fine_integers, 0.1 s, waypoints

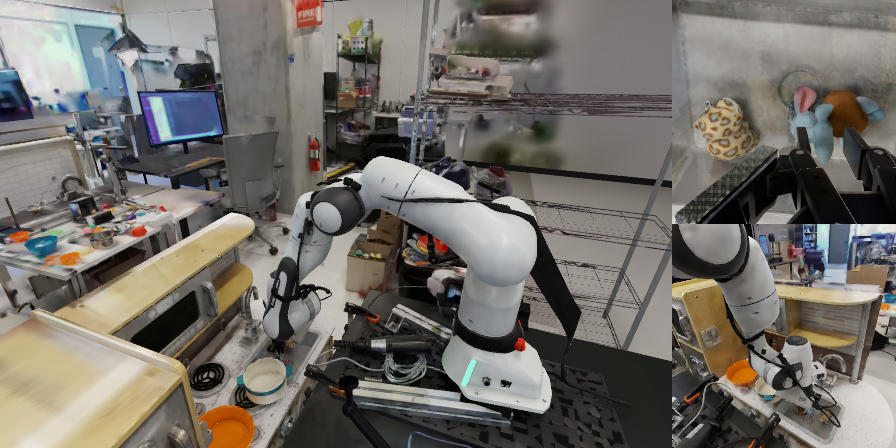R 594 -58 -4, 11 -1 -99, -15 99 -3, 32. Camera 40 661 894, 39 -82 -42, -90 -43 0
59421,-5798,-354,-2261,30227,-319,3173

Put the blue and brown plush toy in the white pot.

60225,-5818,-1829,-2358,29975,-180,3196
